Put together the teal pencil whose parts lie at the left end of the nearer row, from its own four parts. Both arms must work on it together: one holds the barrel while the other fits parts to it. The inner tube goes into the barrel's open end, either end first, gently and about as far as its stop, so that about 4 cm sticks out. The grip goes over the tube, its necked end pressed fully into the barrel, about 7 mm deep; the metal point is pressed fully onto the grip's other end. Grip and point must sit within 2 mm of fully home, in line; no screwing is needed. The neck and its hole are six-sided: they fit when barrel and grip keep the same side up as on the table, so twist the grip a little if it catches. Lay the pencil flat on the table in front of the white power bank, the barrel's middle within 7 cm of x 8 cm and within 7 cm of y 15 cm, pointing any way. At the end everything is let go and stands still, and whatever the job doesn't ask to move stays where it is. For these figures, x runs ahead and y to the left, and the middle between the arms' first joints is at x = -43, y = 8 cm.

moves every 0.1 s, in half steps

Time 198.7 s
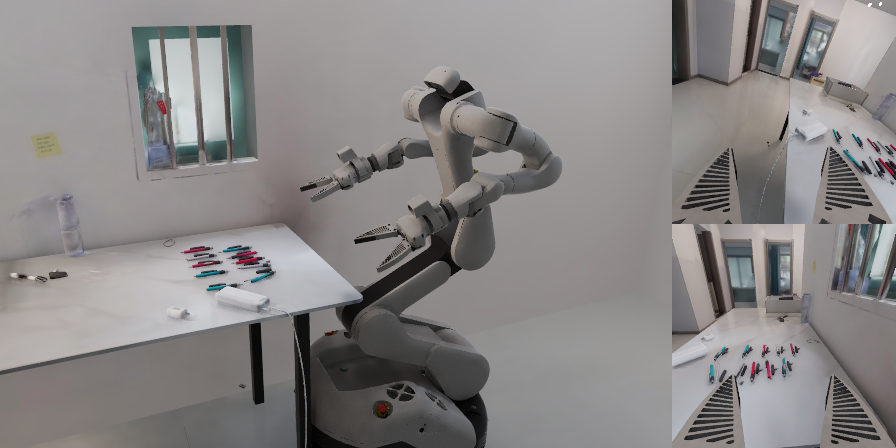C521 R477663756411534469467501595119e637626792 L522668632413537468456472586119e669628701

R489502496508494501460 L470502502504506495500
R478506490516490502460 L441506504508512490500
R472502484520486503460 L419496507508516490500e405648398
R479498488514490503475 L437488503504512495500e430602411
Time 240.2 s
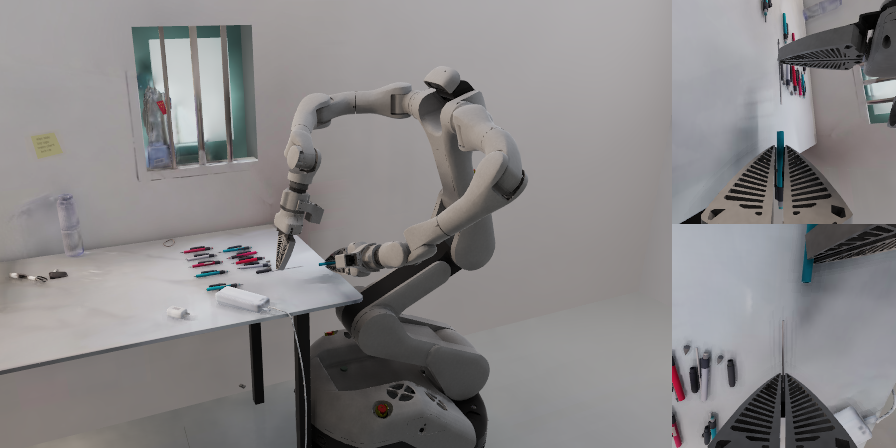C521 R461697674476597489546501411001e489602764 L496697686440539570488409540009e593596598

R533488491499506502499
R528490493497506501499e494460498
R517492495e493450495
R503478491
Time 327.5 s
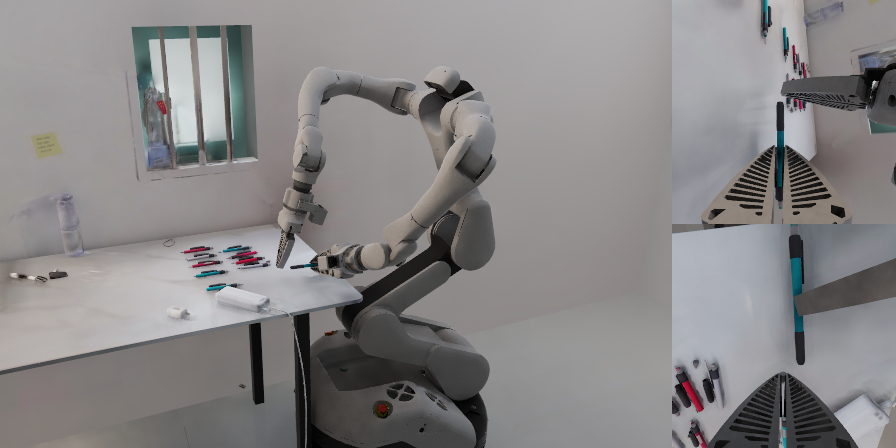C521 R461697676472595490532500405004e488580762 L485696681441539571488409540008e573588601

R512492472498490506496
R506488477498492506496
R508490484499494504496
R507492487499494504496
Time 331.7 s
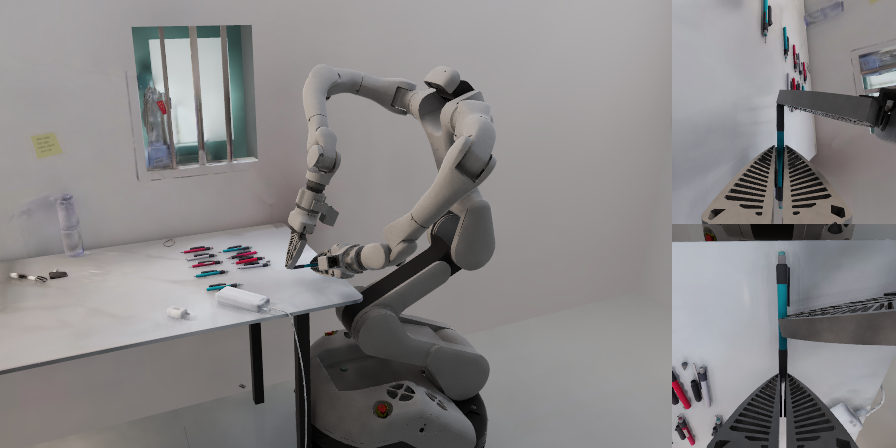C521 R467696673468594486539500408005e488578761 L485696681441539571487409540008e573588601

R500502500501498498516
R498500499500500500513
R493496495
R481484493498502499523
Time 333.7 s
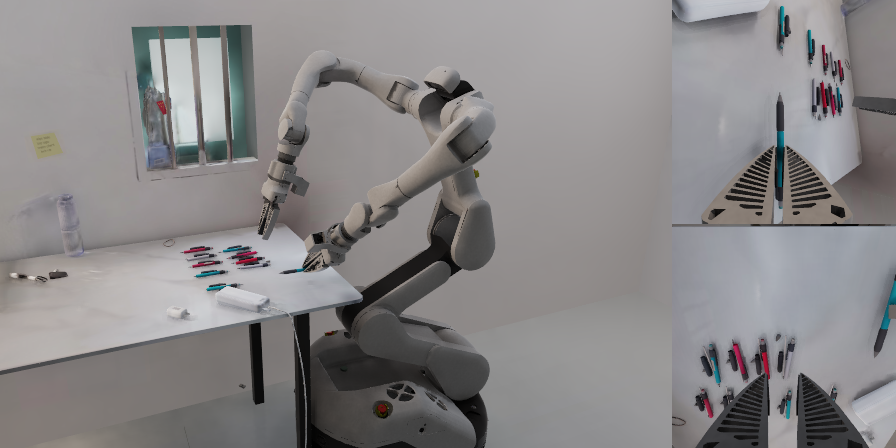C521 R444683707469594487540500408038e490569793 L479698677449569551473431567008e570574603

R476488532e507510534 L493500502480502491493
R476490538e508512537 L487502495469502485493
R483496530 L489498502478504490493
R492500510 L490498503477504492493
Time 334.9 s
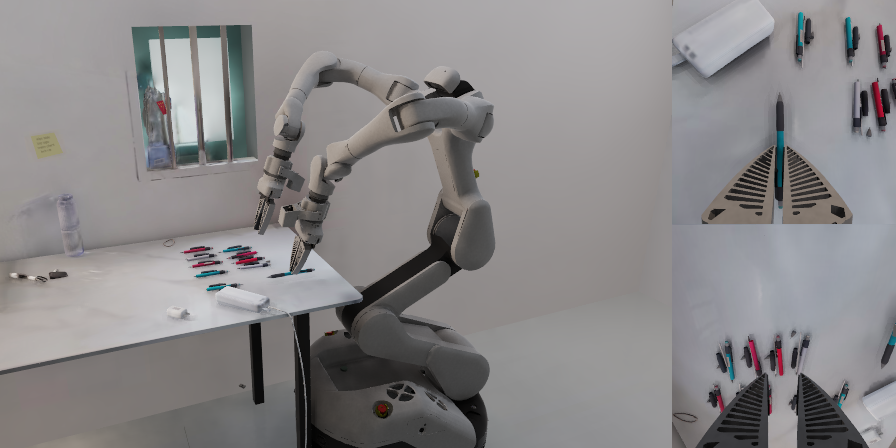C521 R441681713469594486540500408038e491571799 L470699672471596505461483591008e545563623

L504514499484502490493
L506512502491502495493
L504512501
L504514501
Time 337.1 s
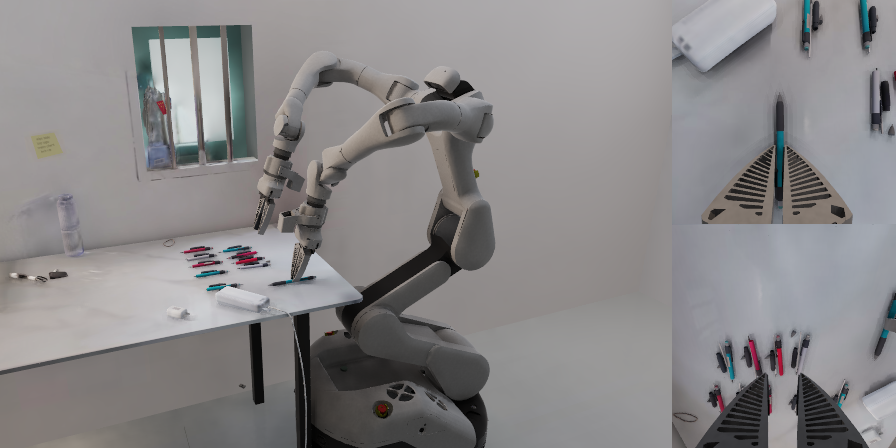C521 R441681713469594486540500408038e491570799 L471705672474597500461490592008e540566628

L499504502500500500519
L499502502500500500519
L499500502500500500516
hold
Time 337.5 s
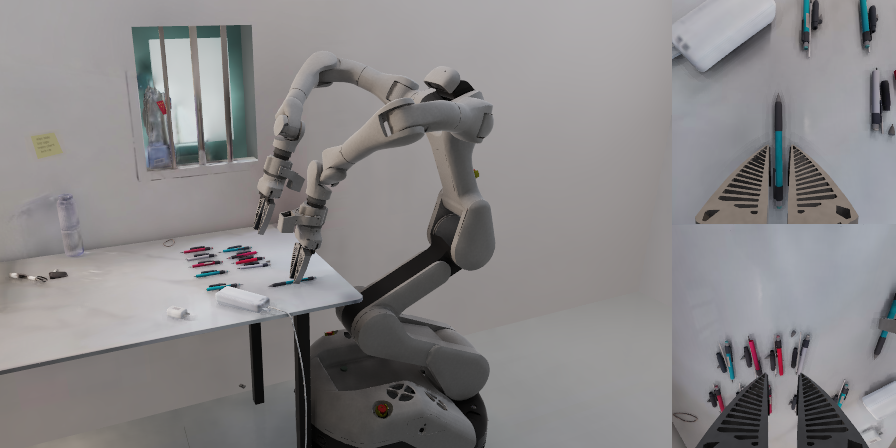C521 R441681713469594486540500408038e491570799 L471705672474597500462490592025e540566628

hold
hold
hold
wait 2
L503488499500500500515
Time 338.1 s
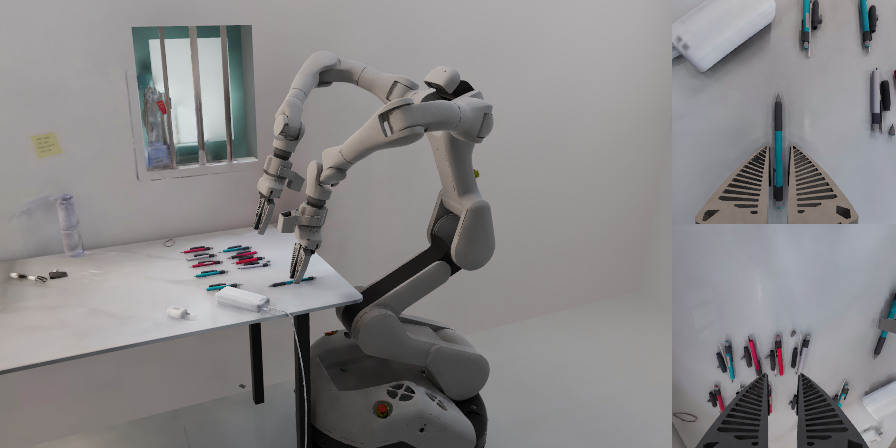C521 R441681713469594486540500408038e491570799 L471705672474597499462490592028e540566628

L504476499500500500515
L510458495500500500509e523482478
L516446491e532476471
L536440477
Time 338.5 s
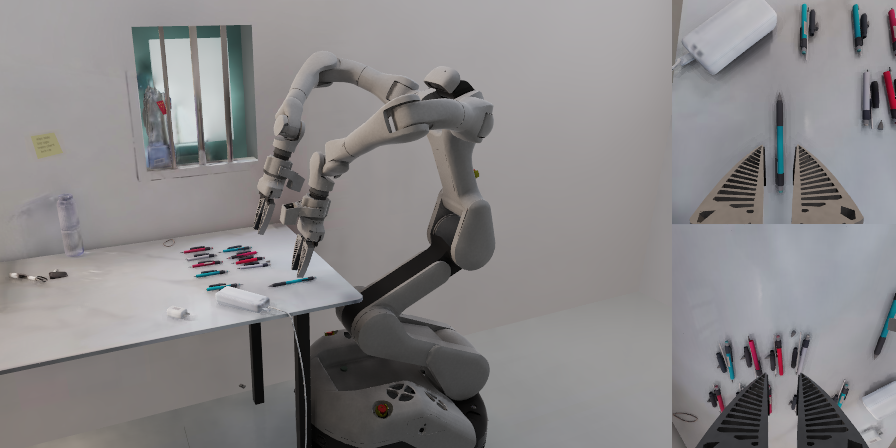C521 R441681713469594486540500408038e491570799 L474698672475597499462491592039e545563624

L552432468
L559428460
L557428459
L532454475
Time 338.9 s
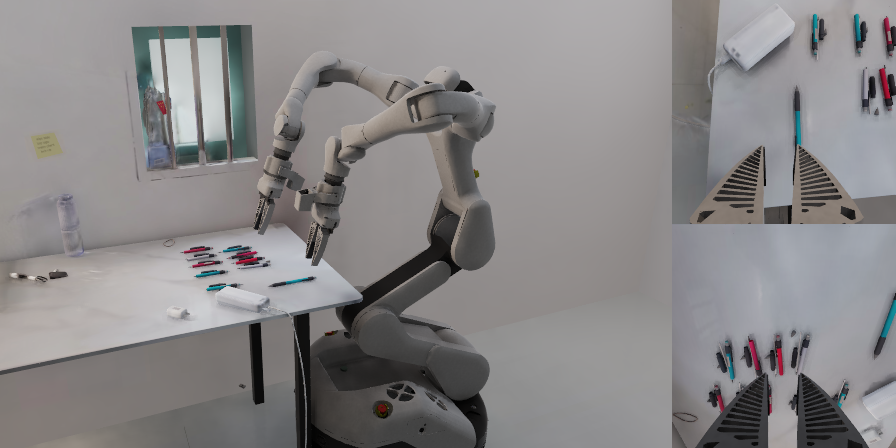C521 R441681713469594486540500408038e491570799 L485686665475597499462491592040e556555616

L510480491
L503496497
L503498497
L503498497
L503498497
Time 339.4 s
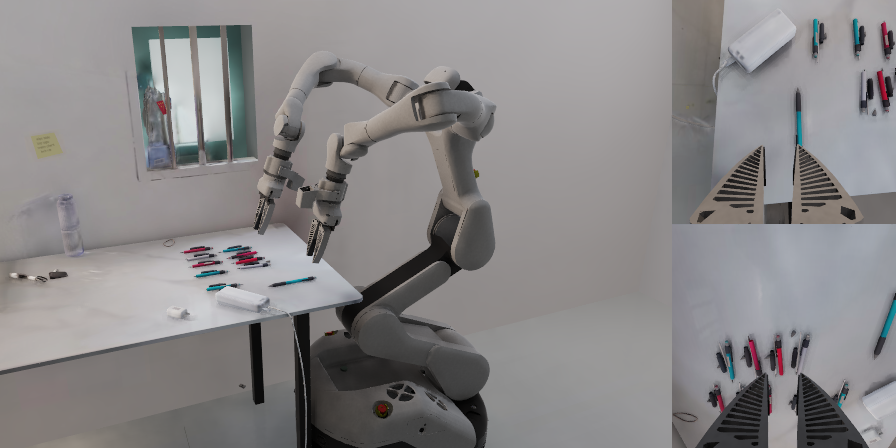C521 R441681713469594486540500408038e491570799 L485684665474597499462490592040e559554615

hold
hold
hold
hold
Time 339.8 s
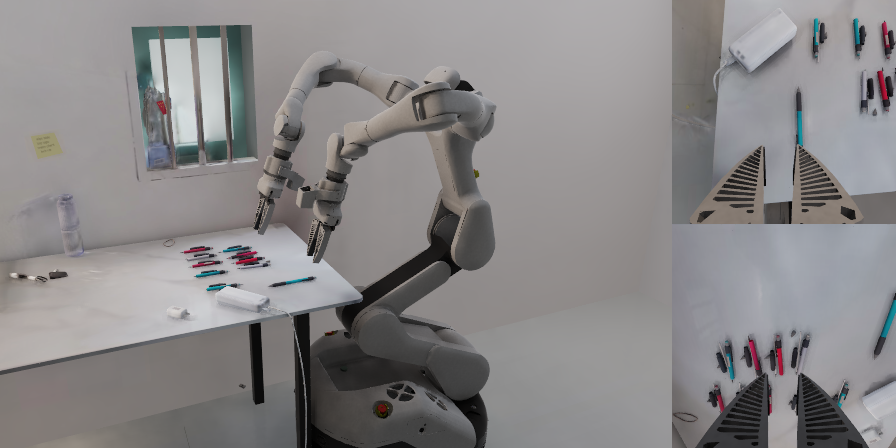C521 R441681713469594486540500408038e491570799 L485684665474597499462490592040e559554615

hold
hold
hold
hold
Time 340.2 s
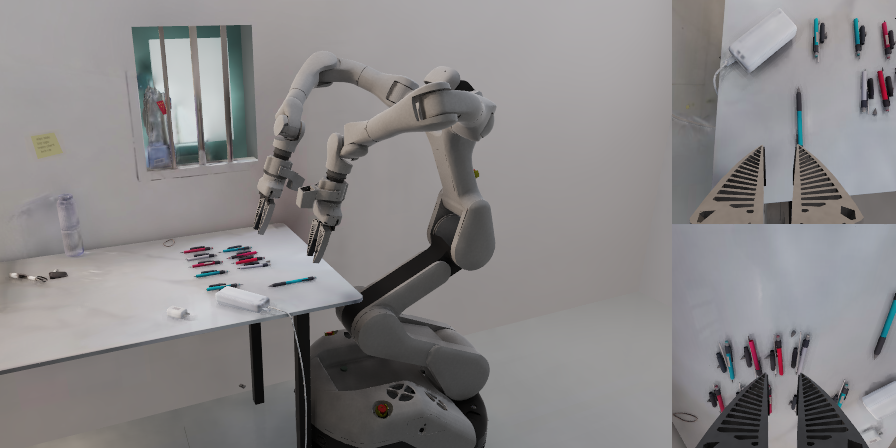C521 R441681713469594486540500408038e491570799 L486684665474597499462490592040e559554615

hold
hold
hold
hold
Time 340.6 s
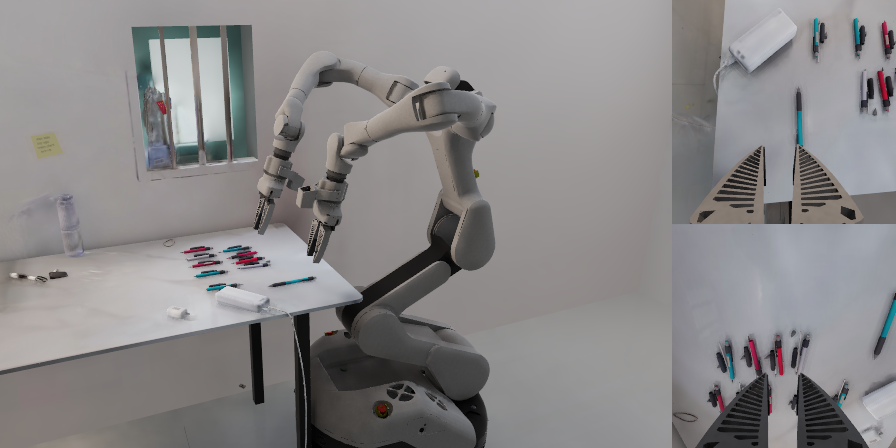C521 R441681713469594486540500408038e491570799 L486684665474597499462490592040e559554615

done
